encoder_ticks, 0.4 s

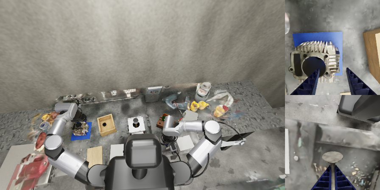R joints -101 -78 96 -131 82 -73 -34, 243 -216 57, -18 -10 -98, -29 96 -4, 8. L joints -90 87 -84 -67 -75 -77 -96, 445 473 137, 18 2 -98, 6 -100 -1, 52. Camera -106 -21 1155, 62 -2 -78, -5 -100 -1
899,1161,3141,562,2983,1222,1660,8,1023,3040,1087,1287,1199,1172,961,52

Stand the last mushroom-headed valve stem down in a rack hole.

818,1248,3160,616,2996,1232,1836,0,1023,3040,1087,1287,1199,1172,961,52
